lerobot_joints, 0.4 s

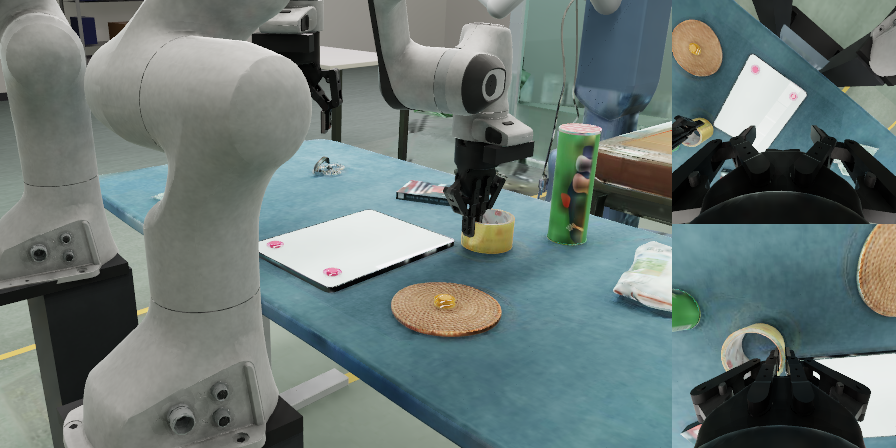R joints 12 30 3 -118 -3 147 63, 573 -101 46, 0 0 -100, -100 2 0, 8. L joints -13 -23 -12 -155 -6 133 77, 347 94 212, 0 0 -100, -62 78 0, 85. Camera -265 -823 449, 56 75 -35, 80 -60 0
{"right_j1.pos": 12.1, "right_j2.pos": 29.6, "right_j3.pos": 2.8, "right_j4.pos": -117.7, "right_j5.pos": -2.8, "right_j6.pos": 147.2, "right_j7.pos": 62.6, "right_grip.pos": 10, "left_j1.pos": -13.2, "left_j2.pos": -22.7, "left_j3.pos": -11.6, "left_j4.pos": -155.4, "left_j5.pos": -5.9, "left_j6.pos": 132.6, "left_j7.pos": 76.6, "left_grip.pos": 100}

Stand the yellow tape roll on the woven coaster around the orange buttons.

{"right_j1.pos": 12.0, "right_j2.pos": 28.9, "right_j3.pos": 3.0, "right_j4.pos": -117.9, "right_j5.pos": -2.8, "right_j6.pos": 146.6, "right_j7.pos": 62.5, "right_grip.pos": 0, "left_j1.pos": -13.2, "left_j2.pos": -22.7, "left_j3.pos": -11.6, "left_j4.pos": -155.4, "left_j5.pos": -5.9, "left_j6.pos": 132.6, "left_j7.pos": 76.6, "left_grip.pos": 100}
